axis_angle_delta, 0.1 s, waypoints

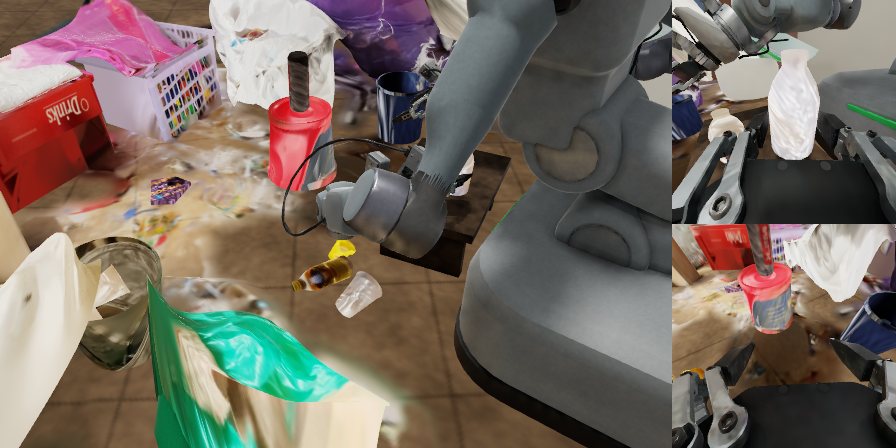R 415 -220 212, 80 10 -60, 13 -99 1, 101. L 177 -53 224, -35 -93 -7, -94 35 -1, 59. Camera -255 994 928, 46 -65 -61, -81 -58 0

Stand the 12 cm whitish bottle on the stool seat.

left position: -1.8 -1.3 -3.2; rotation: -0.84 0.52 0.12 4.0; gripper: 1.9
